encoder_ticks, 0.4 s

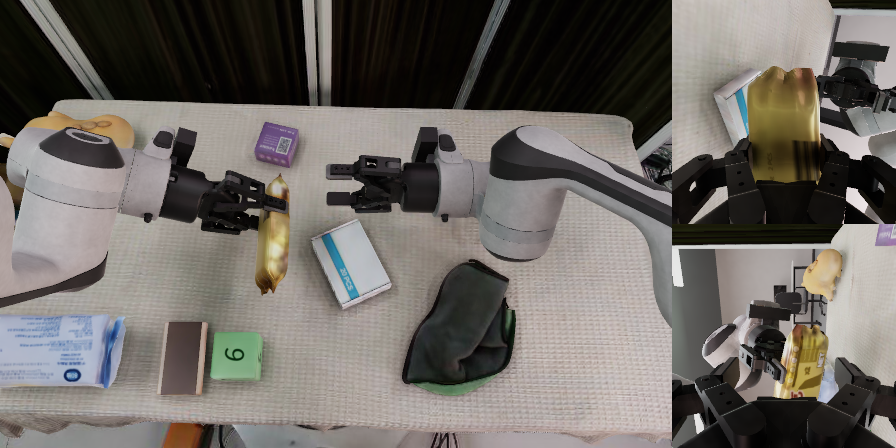R joints -61 79 70 -122 27 139 -80, 526 29 169, -7 100 -1, -1 -1 -100, 85. L joints 9 16 -1 -134 -71 110 3, 477 114 152, 2 -90 -44, 19 -43 88, 50. Camera 204 0 843, 36 2 -93, 9 -100 1
1351,2950,2848,661,2355,3632,1139,85,2151,2228,2034,523,1245,3295,2078,50

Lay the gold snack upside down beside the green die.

1348,2945,2845,661,2354,3626,1137,85,2094,2142,2017,431,1282,3419,1994,11
